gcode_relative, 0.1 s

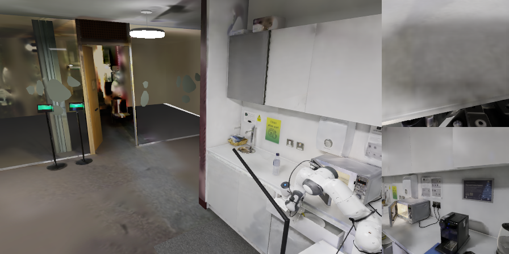R 632 -232 -124, 15 -50 -85, 98 -2 19, 9. Camera -409 1308 1060, 84 -47 -27, -49 -87 0

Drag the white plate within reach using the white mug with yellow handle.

G91 G1 X0.6 Y0.3 Z0.0 A0.0 B0.0 C0.0 S0.0
